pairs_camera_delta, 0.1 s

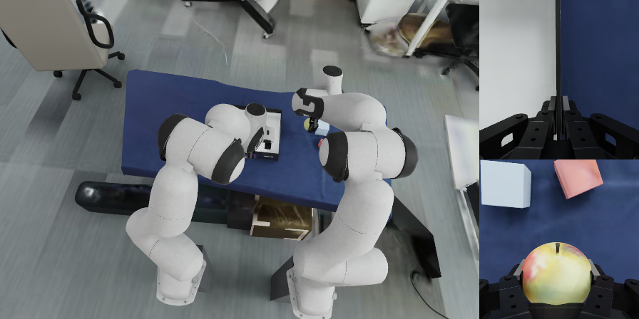R 318 -156 1292, -2 47 88, -10 88 -47, 50. L 52 -26 1319, -2 47 88, -11 87 -47, 4. Camera 1197, 2 -47 -88

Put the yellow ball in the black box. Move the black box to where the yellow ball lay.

R: position x=+0 y=+0 z=+0 grip=-40 | L: position x=+0 y=+0 z=+0 grip=+36
